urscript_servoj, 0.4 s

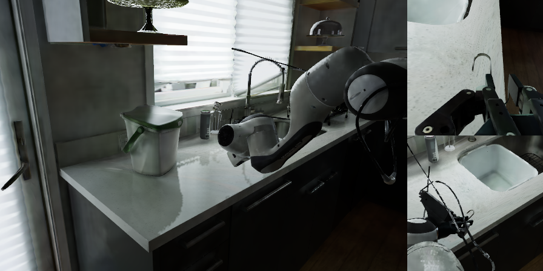R joints 2 37 -6 -92 -74 120 -64, 723 -233 69, 18 -88 -44, -97 -24 9, 24. Camera 52 612 470, 76 -58 -29, -60 -80 2
servoj([0.0315, 0.6478, -0.1106, -1.5994, -1.2961, 2.0881, -1.1148])
rq_move(185)

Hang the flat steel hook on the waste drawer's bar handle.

servoj([0.1800, 0.5393, -0.3090, -2.1221, -1.9679, 1.8872, -0.6542])
rq_move(254)
